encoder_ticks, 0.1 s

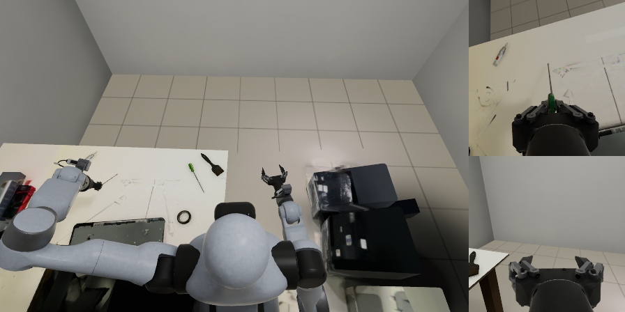R joints -75 78 29 116 12 -24 -6, 541 -205 123, 96 14 -23, 14 -99 0, 90. L joints 69 34 1 -91 -94 28 19, 426 632 191, 37 12 -92, -19 -96 -20, 15. Camera -142 3 1266, 55 -1 -83, -4 -100 -1
1190,2931,2377,3369,2186,1771,1983,90,2828,2438,2059,1018,983,2368,2262,15

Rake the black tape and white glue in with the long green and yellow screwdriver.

1190,2931,2377,3369,2186,1771,1983,90,2906,2427,2001,1066,939,2371,2205,0
